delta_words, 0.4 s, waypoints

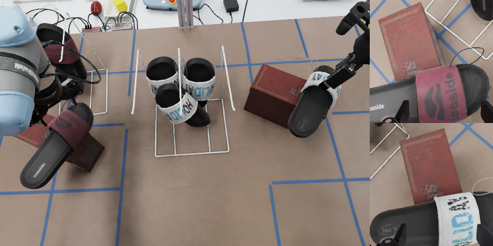R 350 544 370, -23 97 9, 70 10 70, 89. L -376 554 294, -25 97 1, 66 16 74, 89. Camera 797, -6 91 42, 100 6 0

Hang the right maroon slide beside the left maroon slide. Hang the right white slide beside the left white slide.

R right 35 down 13 away 17 tipnear 6 ccw 9 tipleft 1 open 1 L right 15 down 3 near 10 tipnear 3 ccw 11 tipleft 3 open 1
